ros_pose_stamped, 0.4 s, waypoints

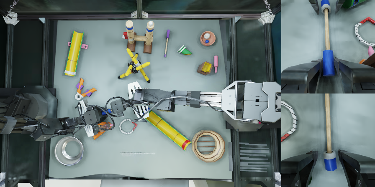R 25 22 12, -7 23 -97, 95 30 0, 37. L -18 151 12, 22 -71 -67, -95 -30 0, 17. Camera 3 -2 854, 7 0 -100, 0 -100 0
right_pose: {position: {x: 0.0255, y: 0.0218, z: 0.0125}, orientation: {x: -0.587, y: -0.800, z: -0.074, w: 0.099}}
right_gripper: {position: 0.0374}
left_pose: {position: {x: -0.0178, y: 0.1510, z: 0.0116}, orientation: {x: 0.737, y: -0.539, z: 0.329, w: 0.243}}
left_gripper: {position: 0.0169}

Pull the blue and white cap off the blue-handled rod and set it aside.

right_pose: {position: {x: 0.0258, y: 0.0219, z: 0.0129}, orientation: {x: -0.588, y: -0.800, z: -0.074, w: 0.099}}
right_gripper: {position: 0.0000}
left_pose: {position: {x: -0.0168, y: 0.1524, z: 0.0107}, orientation: {x: 0.738, y: -0.538, z: 0.328, w: 0.242}}
left_gripper: {position: 0.0003}
